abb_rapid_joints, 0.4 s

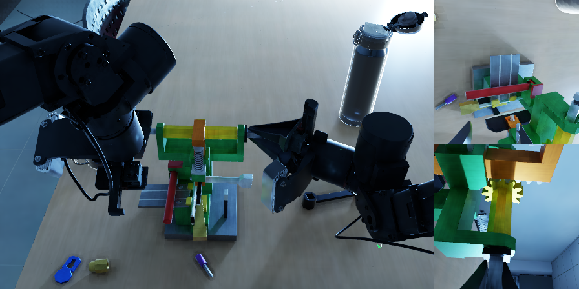R joints 10 113 59 57 -49 -90, 469 -78 167, 49 87 -1, 2 0 100, 10. L joints -37 108 107 -68 -15 -124, 375 88 179, 40 -1 -91, 91 3 40, 33. Camera -58 -41 600, 75 3 -65, 5 -100 0
T_ROB_R: MoveAbsJ [10.4,113.5,58.9,56.6,-49.3,-89.5], vmax, fine, tool0;
T_ROB_R: g_MoveTo 9.9;
T_ROB_L: MoveAbsJ [-36.6,108.3,106.8,-67.7,-15.0,-124.0], vmax, fine, tool0;
T_ROB_L: g_MoveTo 32.9;

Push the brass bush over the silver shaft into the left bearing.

T_ROB_R: MoveAbsJ [10.6,113.5,58.8,56.6,-49.5,-89.4], vmax, fine, tool0;
T_ROB_R: g_MoveTo 0.0;
T_ROB_L: MoveAbsJ [-34.8,115.4,107.1,-79.2,-14.0,-129.2], vmax, fine, tool0;
T_ROB_L: g_MoveTo 33.5;
